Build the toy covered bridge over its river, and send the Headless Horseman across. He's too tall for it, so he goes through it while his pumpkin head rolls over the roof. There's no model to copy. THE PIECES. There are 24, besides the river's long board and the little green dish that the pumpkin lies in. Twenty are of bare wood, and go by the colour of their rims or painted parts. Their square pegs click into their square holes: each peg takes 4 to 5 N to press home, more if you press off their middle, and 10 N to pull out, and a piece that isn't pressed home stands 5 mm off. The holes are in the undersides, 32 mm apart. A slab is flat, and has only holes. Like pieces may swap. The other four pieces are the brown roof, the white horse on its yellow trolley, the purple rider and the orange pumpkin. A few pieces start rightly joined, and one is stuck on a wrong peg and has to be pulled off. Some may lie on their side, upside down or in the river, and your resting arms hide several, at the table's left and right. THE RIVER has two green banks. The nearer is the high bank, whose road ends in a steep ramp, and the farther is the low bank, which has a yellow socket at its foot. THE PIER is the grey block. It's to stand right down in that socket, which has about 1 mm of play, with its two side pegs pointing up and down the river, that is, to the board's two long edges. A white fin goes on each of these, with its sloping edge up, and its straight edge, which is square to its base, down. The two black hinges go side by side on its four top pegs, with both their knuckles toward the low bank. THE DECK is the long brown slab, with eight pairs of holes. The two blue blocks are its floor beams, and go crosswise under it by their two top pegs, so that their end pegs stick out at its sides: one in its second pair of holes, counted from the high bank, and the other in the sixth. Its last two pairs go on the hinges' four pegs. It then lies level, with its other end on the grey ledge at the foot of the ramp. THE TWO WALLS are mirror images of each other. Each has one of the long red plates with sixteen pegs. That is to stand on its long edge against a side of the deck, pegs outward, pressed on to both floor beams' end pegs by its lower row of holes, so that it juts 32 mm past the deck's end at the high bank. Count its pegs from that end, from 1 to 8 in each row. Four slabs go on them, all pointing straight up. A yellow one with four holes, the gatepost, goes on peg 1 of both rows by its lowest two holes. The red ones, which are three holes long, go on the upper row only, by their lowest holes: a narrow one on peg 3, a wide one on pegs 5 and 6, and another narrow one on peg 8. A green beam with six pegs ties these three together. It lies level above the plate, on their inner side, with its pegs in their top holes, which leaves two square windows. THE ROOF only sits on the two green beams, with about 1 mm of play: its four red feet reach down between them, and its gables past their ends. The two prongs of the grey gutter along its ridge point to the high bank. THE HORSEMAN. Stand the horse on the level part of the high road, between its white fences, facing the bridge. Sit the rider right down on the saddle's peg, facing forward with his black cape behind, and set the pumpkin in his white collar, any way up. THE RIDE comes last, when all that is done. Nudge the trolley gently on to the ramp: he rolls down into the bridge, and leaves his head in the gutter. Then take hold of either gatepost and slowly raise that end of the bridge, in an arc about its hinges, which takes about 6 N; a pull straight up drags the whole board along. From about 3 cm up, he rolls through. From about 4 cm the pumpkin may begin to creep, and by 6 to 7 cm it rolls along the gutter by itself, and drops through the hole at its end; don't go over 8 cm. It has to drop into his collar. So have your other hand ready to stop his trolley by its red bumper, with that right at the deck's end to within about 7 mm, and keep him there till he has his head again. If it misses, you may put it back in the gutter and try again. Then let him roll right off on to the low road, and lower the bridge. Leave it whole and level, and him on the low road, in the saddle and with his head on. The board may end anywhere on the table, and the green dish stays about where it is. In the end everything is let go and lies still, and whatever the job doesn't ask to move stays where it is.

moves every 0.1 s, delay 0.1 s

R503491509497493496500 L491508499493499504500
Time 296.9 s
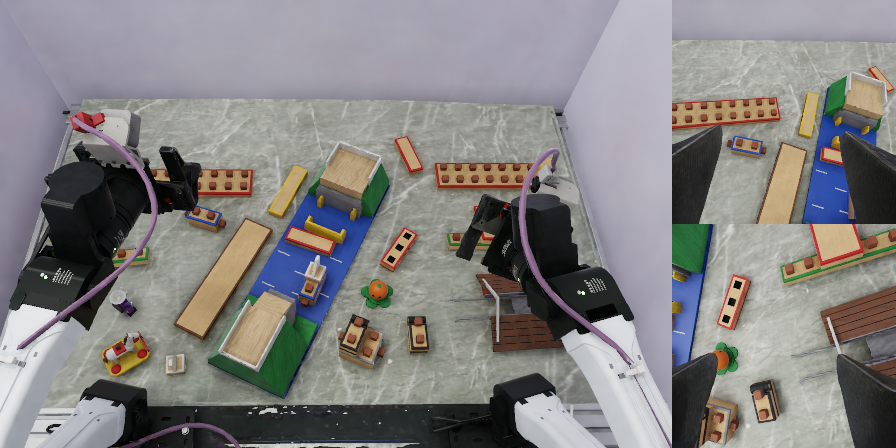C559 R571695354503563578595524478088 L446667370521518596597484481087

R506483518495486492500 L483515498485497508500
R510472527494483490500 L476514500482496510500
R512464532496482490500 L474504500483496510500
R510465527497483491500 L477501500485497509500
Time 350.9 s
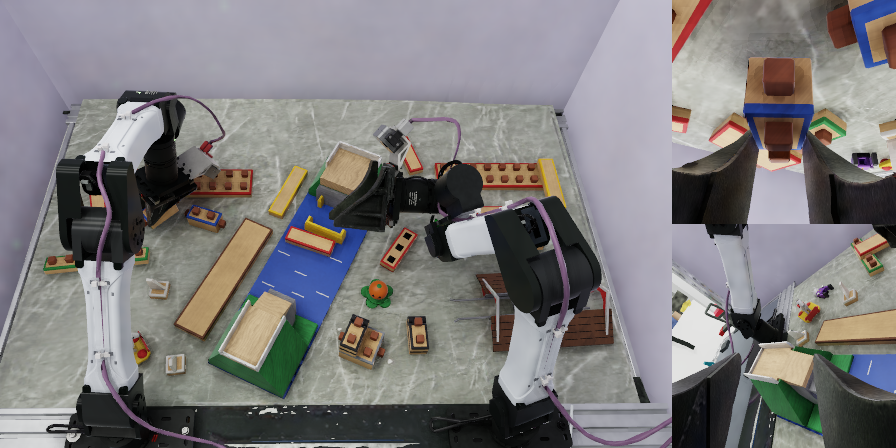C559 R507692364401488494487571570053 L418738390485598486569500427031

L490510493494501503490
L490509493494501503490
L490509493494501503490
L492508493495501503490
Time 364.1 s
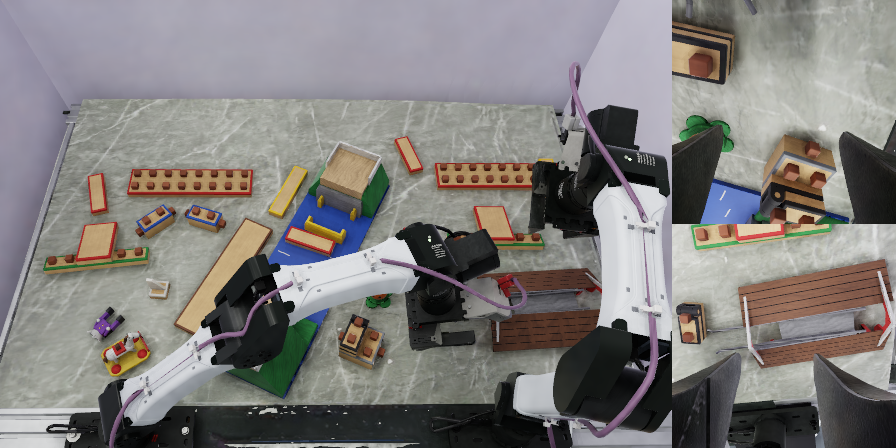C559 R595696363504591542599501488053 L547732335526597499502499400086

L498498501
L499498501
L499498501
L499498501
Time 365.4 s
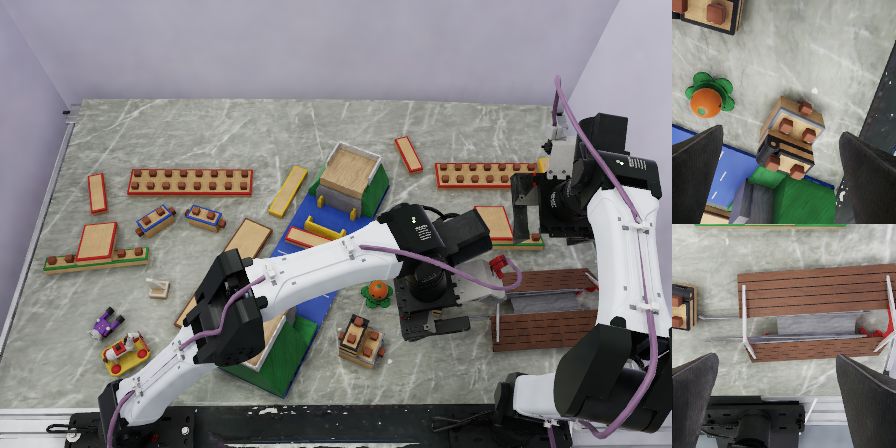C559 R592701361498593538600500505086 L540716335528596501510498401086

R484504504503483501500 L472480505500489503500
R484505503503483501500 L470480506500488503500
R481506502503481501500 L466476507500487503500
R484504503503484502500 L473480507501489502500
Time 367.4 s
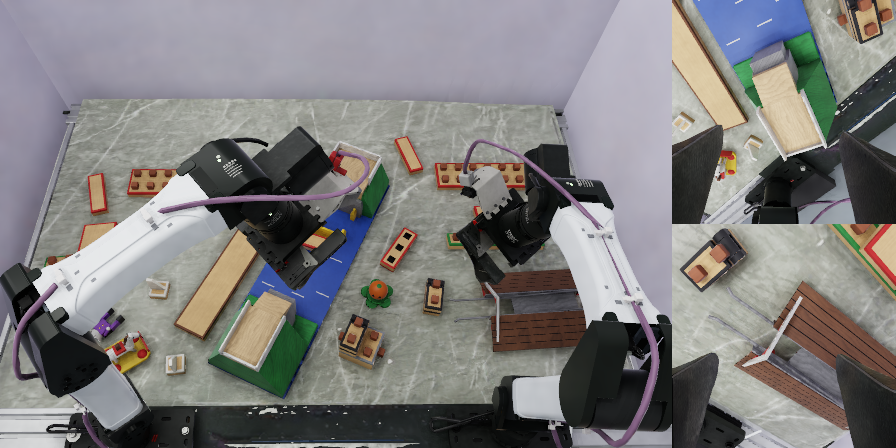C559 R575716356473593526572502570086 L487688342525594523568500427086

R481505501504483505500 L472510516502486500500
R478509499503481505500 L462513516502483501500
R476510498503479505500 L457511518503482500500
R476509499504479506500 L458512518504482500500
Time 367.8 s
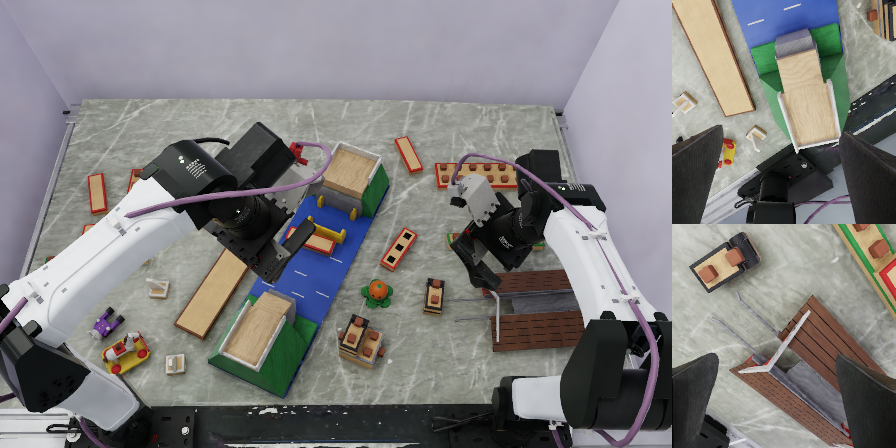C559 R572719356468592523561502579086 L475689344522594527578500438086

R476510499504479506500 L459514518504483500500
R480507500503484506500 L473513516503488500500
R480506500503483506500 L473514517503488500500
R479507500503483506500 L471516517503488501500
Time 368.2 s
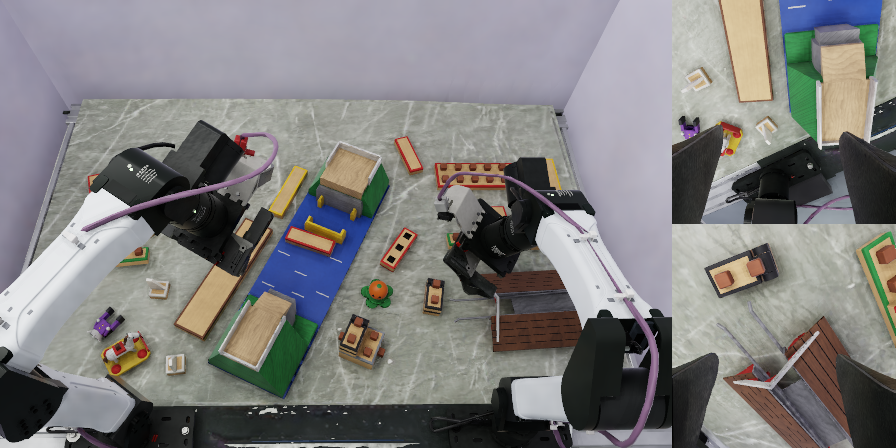C559 R569721355463591520549500587086 L463691346519593533587500451086

R477511498502481506500 L463519518503486501500
R479510498501484506500 L471516516502489501500
R480509499501484506500 L471516516503490501500
R480508500502485506500 L471517516503491501500
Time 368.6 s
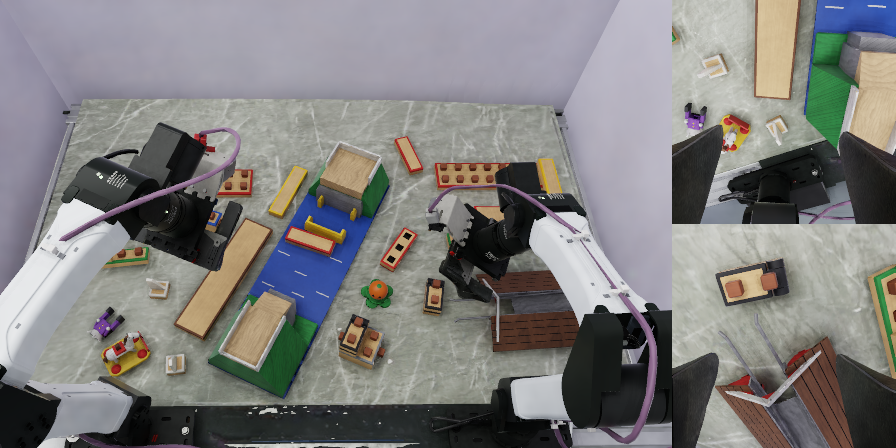C559 R565724354459590516536500593086 L452694348514592537593500464086

R479509499502485506500 L468520515502490501500
R479509498502486507500 L469517515502490501500
R482510498501489506500 L477515513502493501500
R484510497500491506500 L482514512501495501500
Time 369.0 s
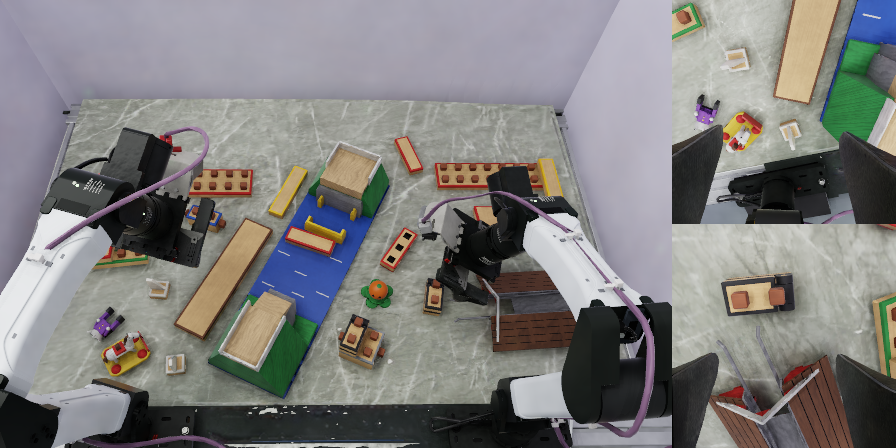C559 R562727354456589514526498597086 L442698350509591539597500477086

R485510496499493505500 L485513510500496501500
R485509496498494505500 L487512509500497501500
R486507496498495505500 L490512508499498501500
R487506497498495505500 L491512507499498501500
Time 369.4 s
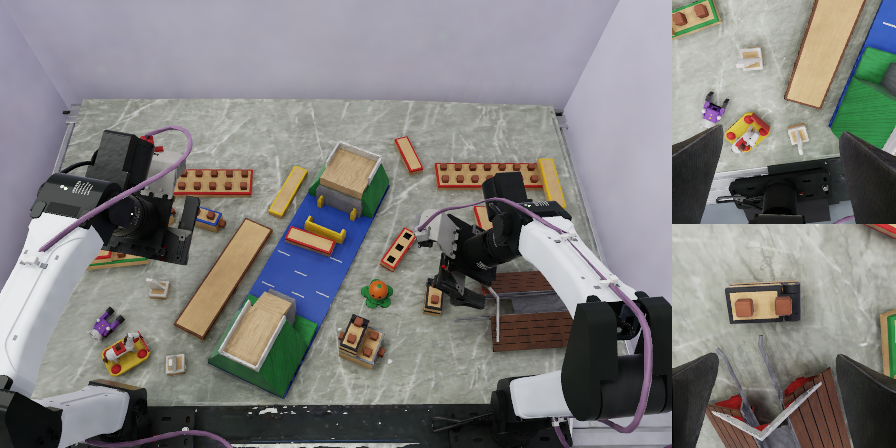C559 R561730353455588512522498597086 L438699350506591540599501483086

R487507496498496505500 L491511507
R487507496498496505500 L491512507499498501500
R487506495497496505500 L491512507
R488504496497496504500 L494510507
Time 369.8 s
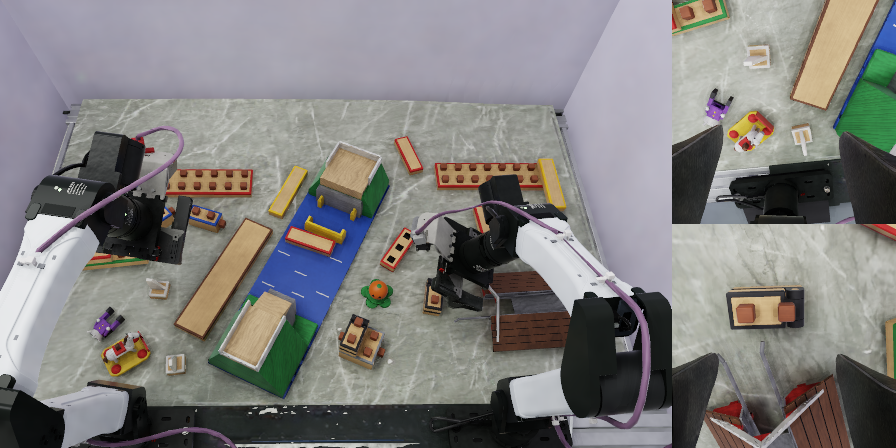C559 R560732353454588511521499598086 L435700350505592540599500486086

R489502497498497504500 L497509507
R489501497498497504500 L499508506
R490500497499497504500 L499508506
R490500497498497504500 L500508506
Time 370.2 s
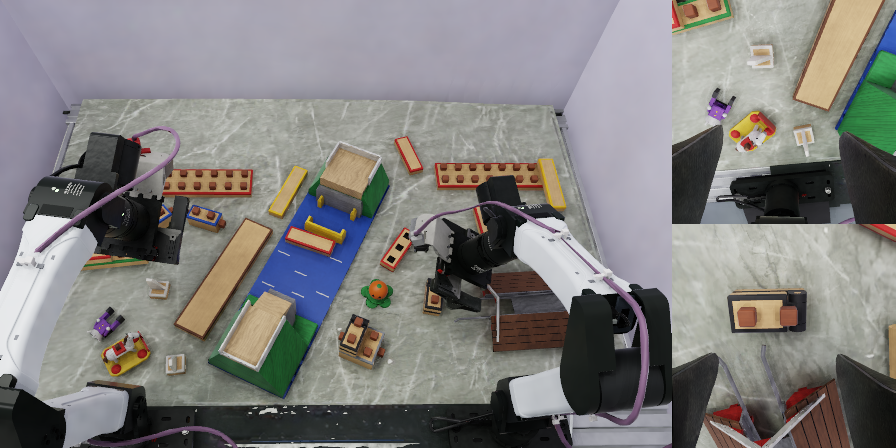C559 R560732353454588510520499598086 L434701350505592540599500487086

R491500497498498504500 L500509506
R494500498499498503500 L499508506
R497499499 L499506505
L500504504
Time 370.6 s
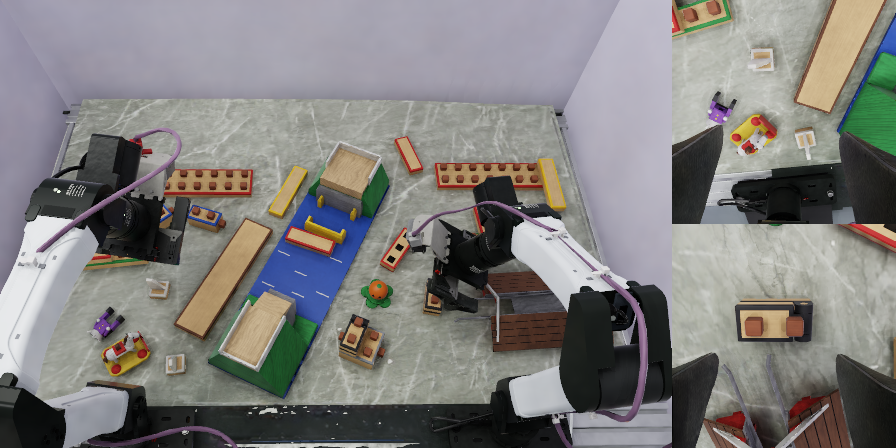C559 R558732352451587508518501598086 L434702351505591540599501485086

L500503502
hold
hold
hold
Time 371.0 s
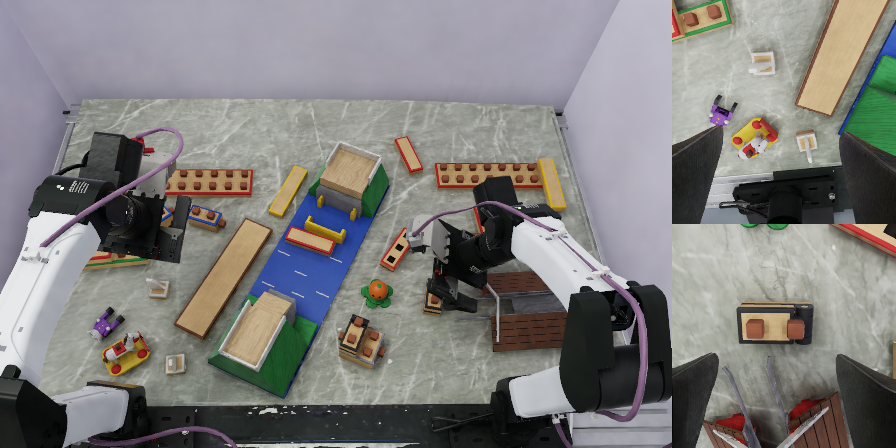C559 R557732352451587508518501598086 L434702352505592540599501485086

hold
R499506500
R497512500
R495518500
R494521501
R495520504
R496517506
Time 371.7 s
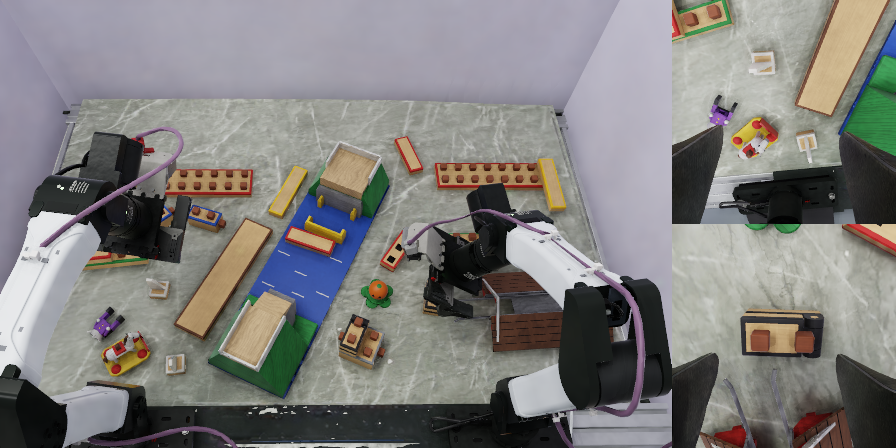C559 R556738350450587506515502599086 L434702352505592540599501485086

R497514506501503500500
R498510506501503499500
R498509504
R498509504
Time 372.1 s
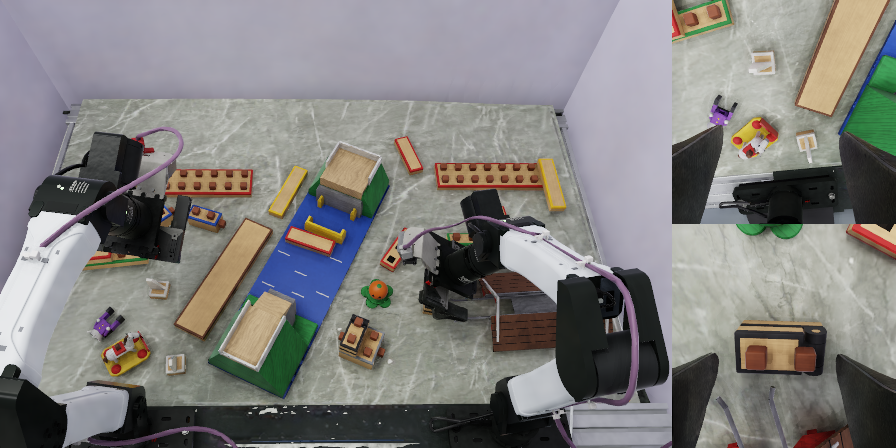C559 R554741351450586507516501599086 L434702352505592540599501485086

R499511503
R500513502
R500511503
R501507503
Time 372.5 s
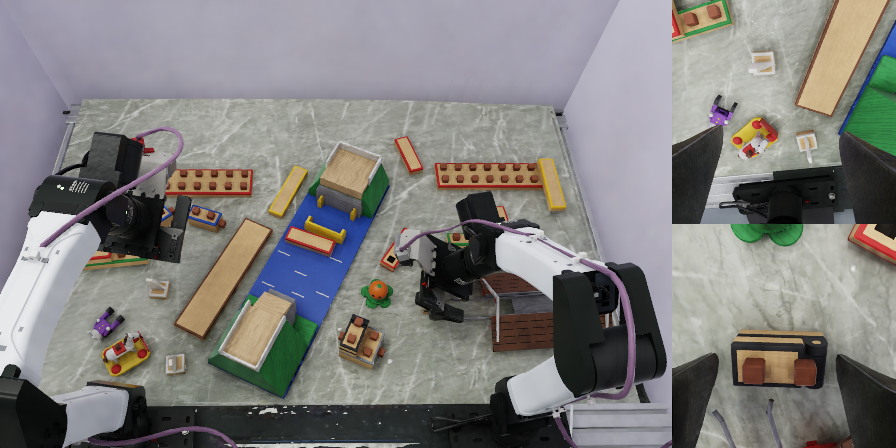C559 R553743351450586507516502599086 L434702352505592540599501485086

R502504503
R503503503
R503503502
R503503501
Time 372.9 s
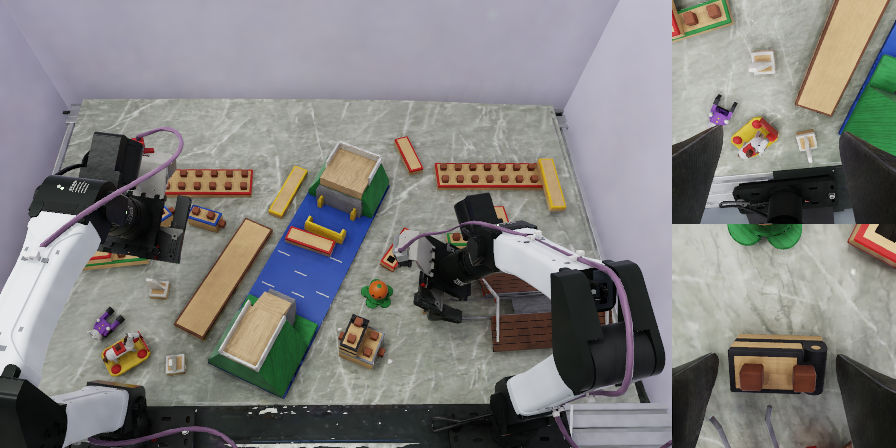C559 R553744352450586507516501599086 L434703352505592540599501485086

R503503501
R503503500
R503502500
R502501500
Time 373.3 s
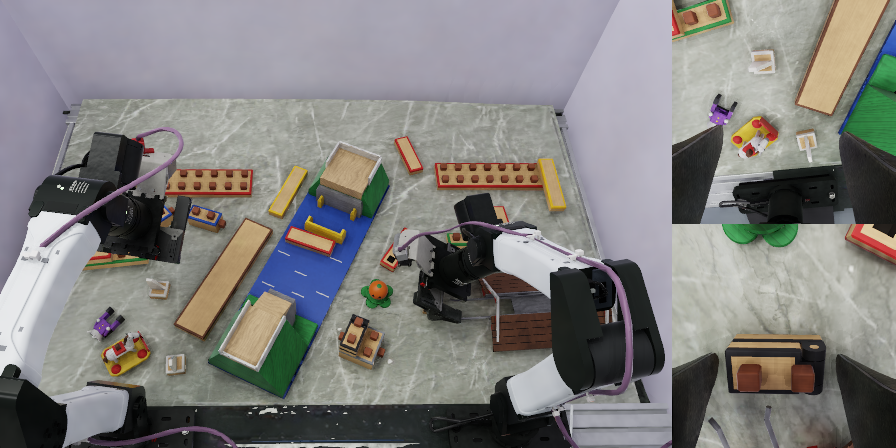C559 R554744352451587508518501598086 L434703352505592539599501485086

hold
hold
hold
hold
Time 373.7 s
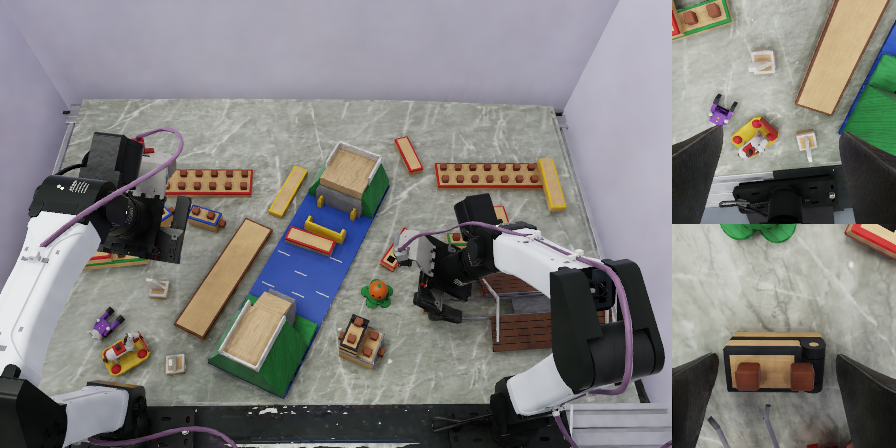C559 R554744352451587508518501598086 L434703352505592539599501485086

R500500500500500501460
R499500500500500501460
R500500500500500501460
R500500499499500501460
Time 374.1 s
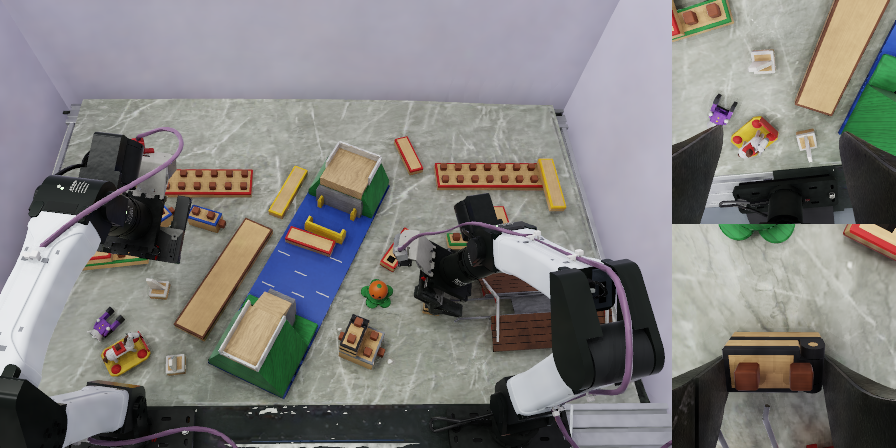C559 R554744352451587508518501598063 L434703352505592539599501485086

R500500499500500500460
R499500499500499500460
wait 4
R500487493496503499490
R500475487493506497490
R490468481494509496490
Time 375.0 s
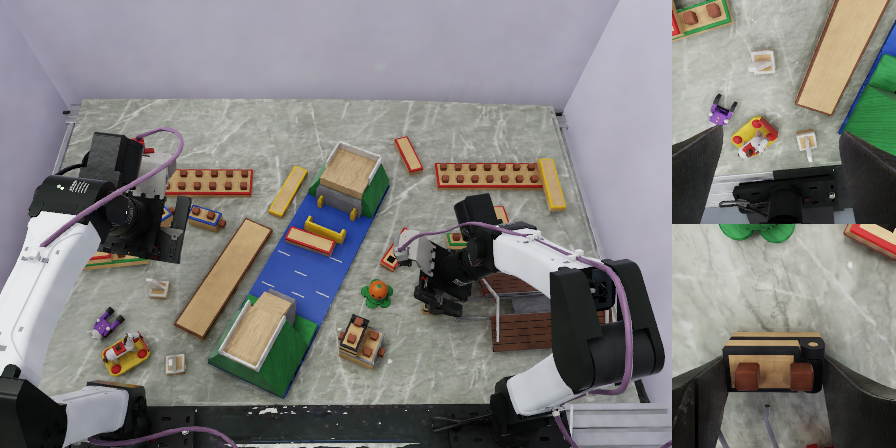C559 R554744350452588506519504598063 L434703352505592539599501485086

R479463480498512494490
R479469486500512494490
R478474485501514495490
R479478485501516496490
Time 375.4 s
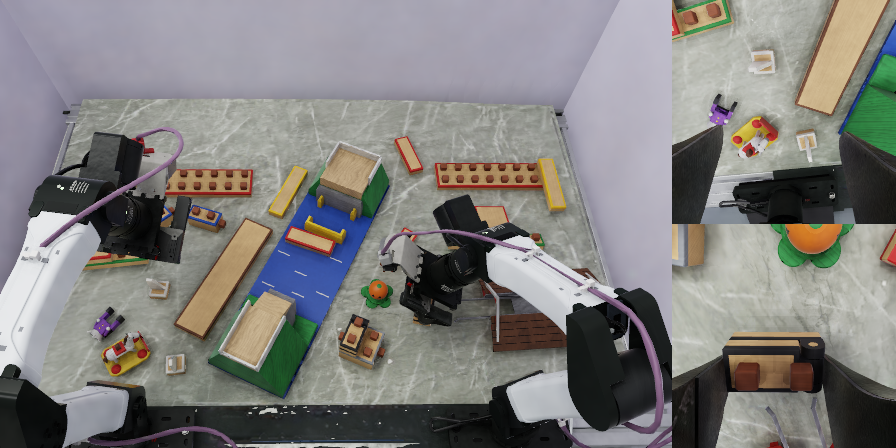C559 R546736343456590505524506597063 L434703352505592539599501485086

R481479488502514497490
R476478485503514499490
R476478484503515500490
R478480488504515500490
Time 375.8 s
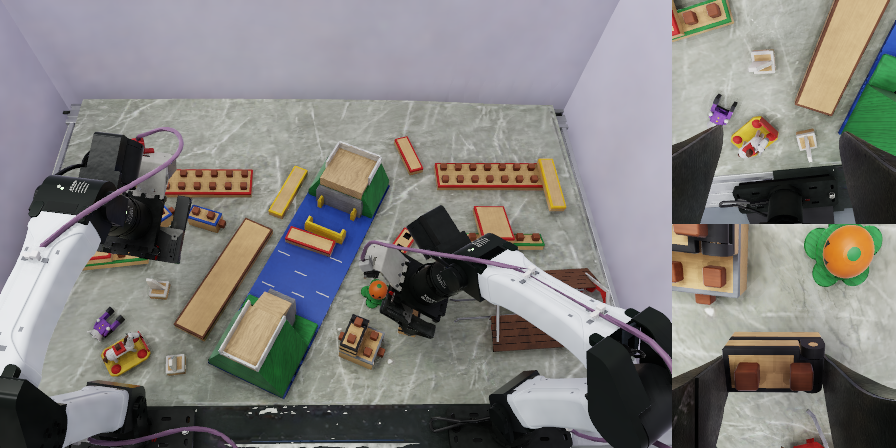C559 R539732336459591509531505595063 L434703352505592539599501485086

R473478488505513503490
R474478492506513505490
R473478494507511507490
R474478499507510508490
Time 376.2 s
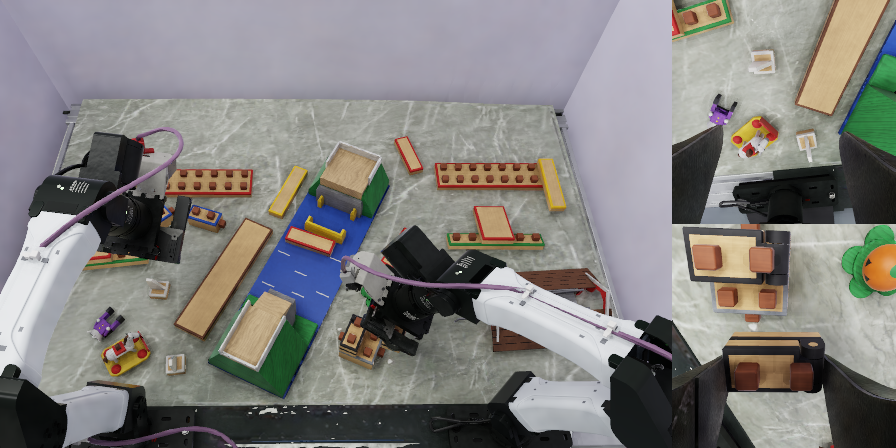C559 R532729328459591512536504593063 L434703352505592539599501485086

R481486505507508507490
R486494507506506505490
R489499508506504504490
R492503506505502504490
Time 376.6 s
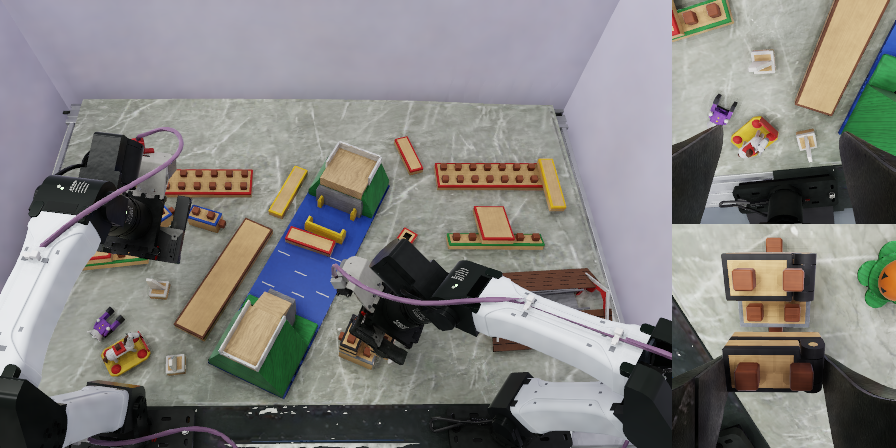C559 R528728326457589514539504592063 L434703352505592539599501485086

R493504506505502503490
R493502506505501503490
R491501506505501503490
R492501507505501503490
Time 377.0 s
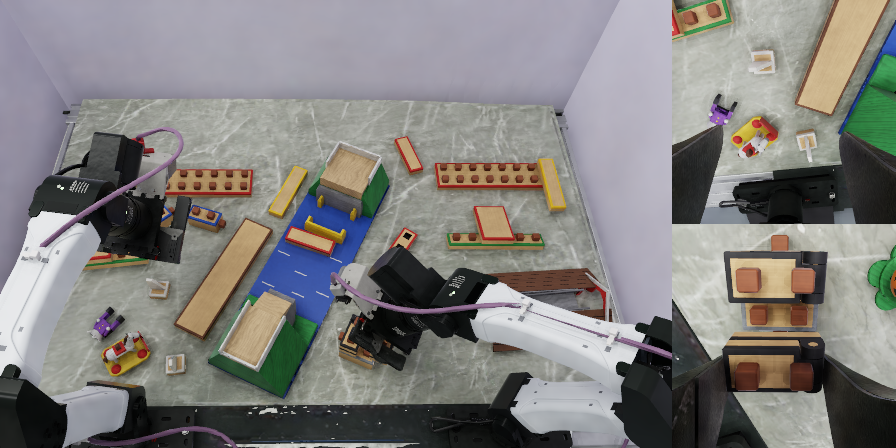C559 R528731325457589514538504592063 L434703352505592539599501485086

R493501507505501503490
R493499508504502503490
R493497509504502503490
R493495509505502503490
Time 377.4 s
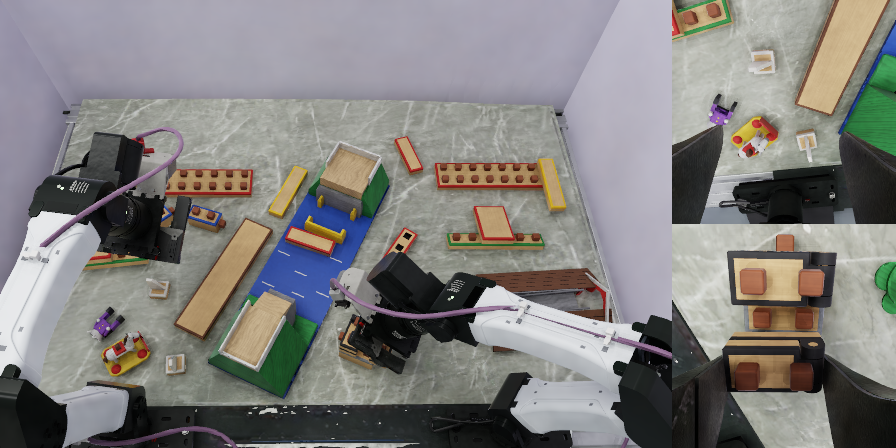C559 R528733324457589514537504593063 L434703352505592539599501485086

R493495509504502502490
R494495509504502502490
R494495509504502502490
R494494508504502503490
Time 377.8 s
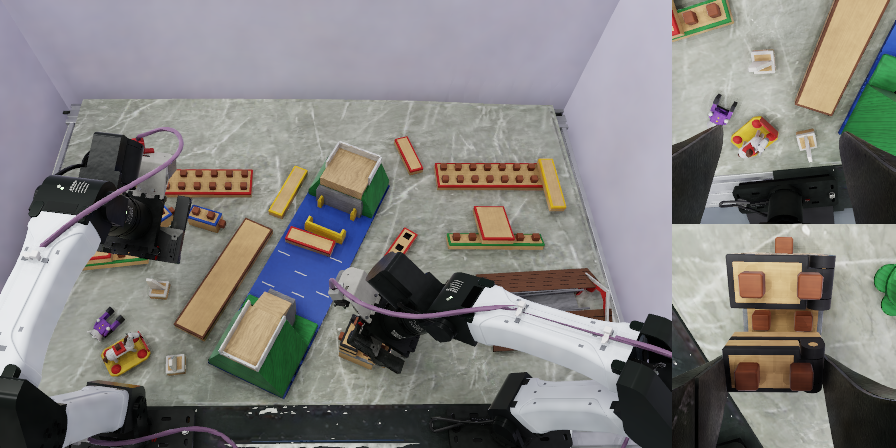C559 R528733325457589515538503592063 L434703352505592539599501485086

R495495507504501502490
R496495504503501502490
R498496502
R498497501
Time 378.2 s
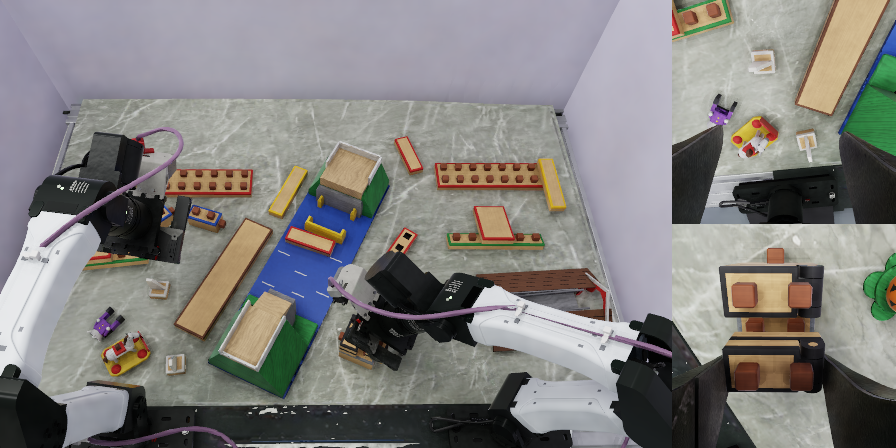C559 R527733326456588518539501592063 L434703352505592539599501485086

R499497501
R499497500
R500498500
hold
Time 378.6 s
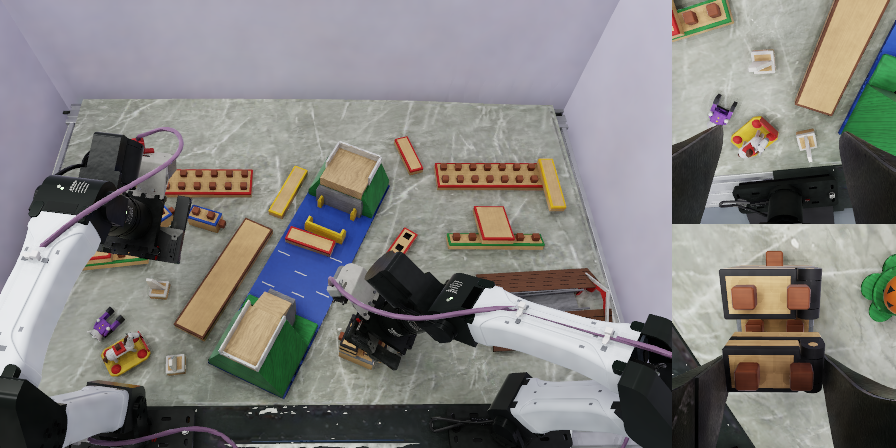C559 R527732327455588518539501592063 L434703352505592539599501485086

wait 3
R498501501
R495502502
R493503502
R491504503
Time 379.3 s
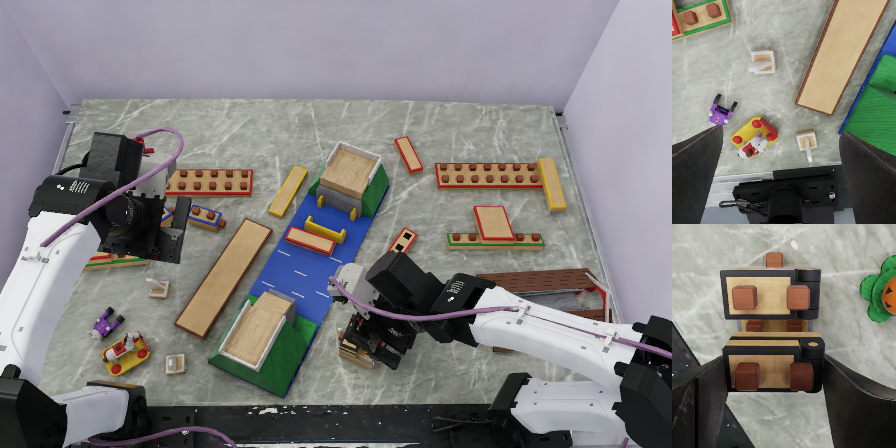C559 R526732327455588518539501592063 L434703352505592539599501485086

R490503503
R490501504
R492499504
R494498504
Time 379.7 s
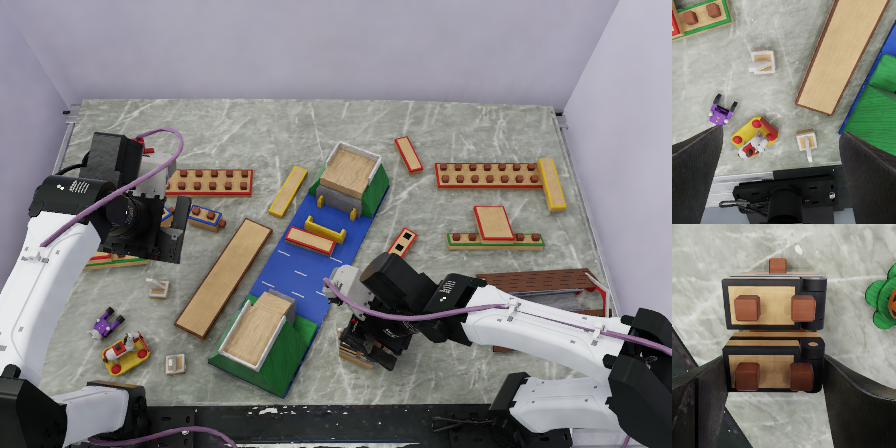C559 R525733327456588518539501592063 L434703352505592539599501485086

R495499503
R496499503
R496499503
R497499502
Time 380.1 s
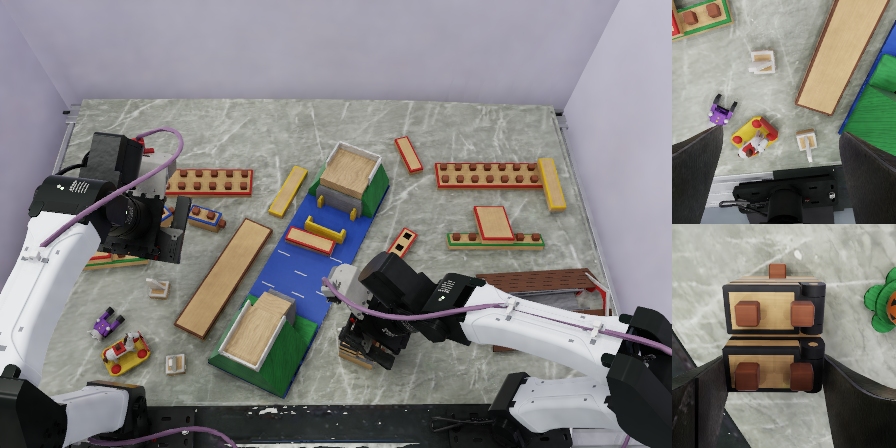C559 R524733327455588518539501592063 L434703352505592539599501485086

R498499501
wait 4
R500501500
R500503500
R500503500
R501504500
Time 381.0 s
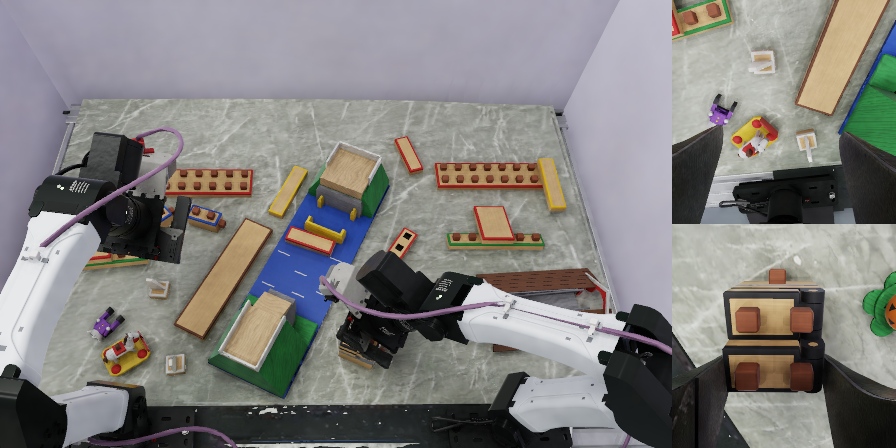C559 R523733327455588518539501592063 L434703352505592539599501485086

R502505499499500499490
R504507498
R506509497498500498490
R508510496498500497490
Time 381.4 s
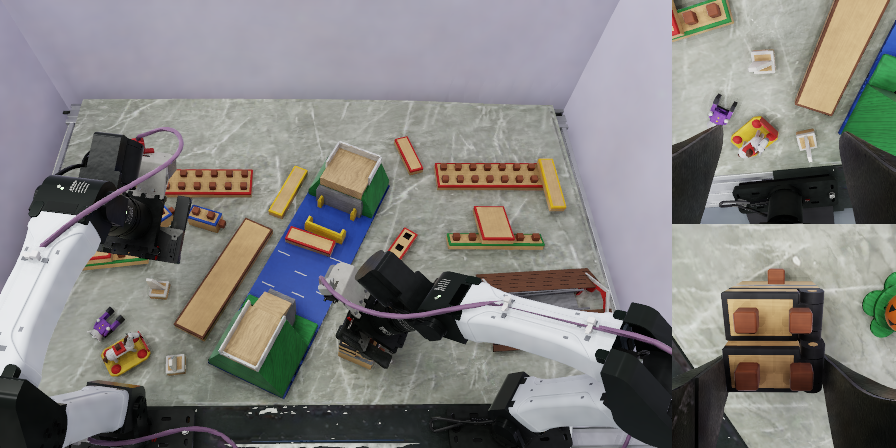C559 R523734328455588518539501592063 L434703352505592539599501485086

R509512495498500496490
R511513494497500496490
R510512494498500496490
R510511494498500497490
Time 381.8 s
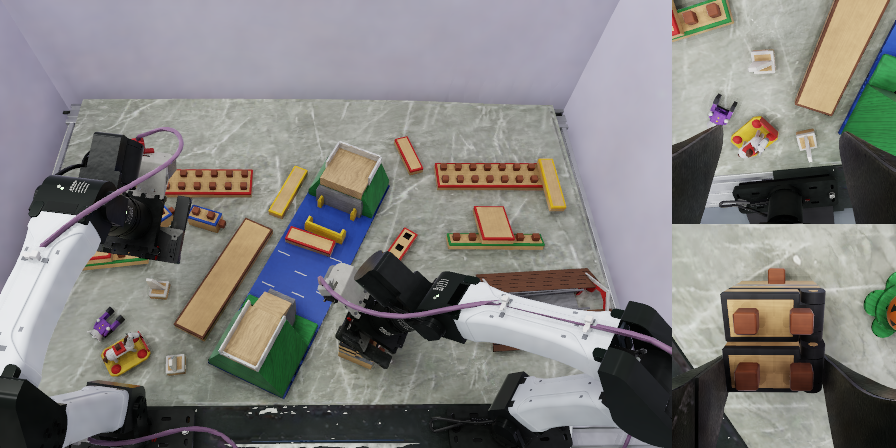C559 R523734327456588518539501592063 L434703352505592539599501485086

R510511494498500496490
R510511494498500497490
R510511494498500497490
R510511494498500497490
R509509494498500497490
R508506496498500497490
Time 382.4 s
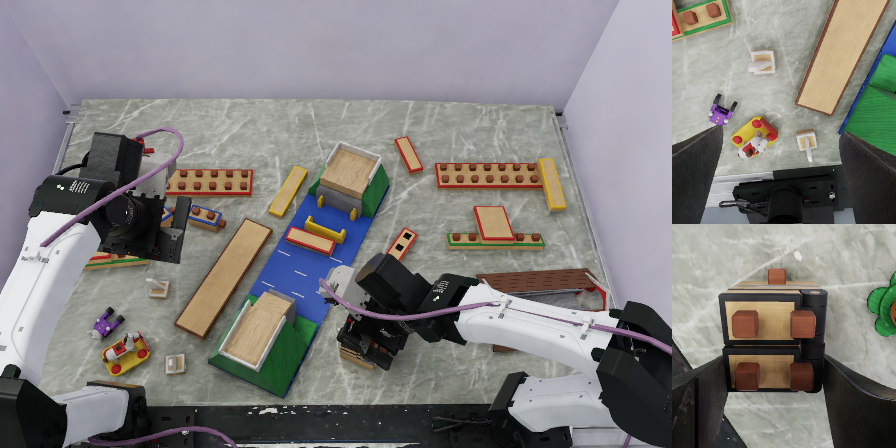C559 R524735327456588518539501592063 L434703352505592539599501485086

R507507496498500497490
R507506496498500497490
R507506496498500497490
R511510494497500495490
R514515492496500493490
R513517493496500492490
